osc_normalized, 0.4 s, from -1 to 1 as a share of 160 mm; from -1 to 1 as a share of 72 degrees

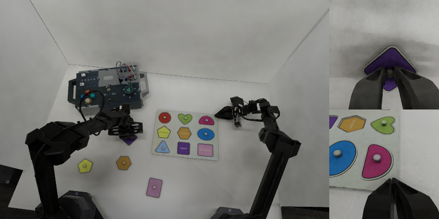R 501 -272 16, -7 85 -52, 100 8 -1, 0. L 350 156 17, -1 1 -100, 16 -99 -2, 12. Camera 61 -32 934, 44 3 -90, 9 -100 1

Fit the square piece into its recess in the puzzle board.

[0.000, 0.000, 0.000, 0.000, 0.000, 0.000, 1.00, 0.011, -0.100, 0.274, -0.003, 0.004, -0.047, 1.00]
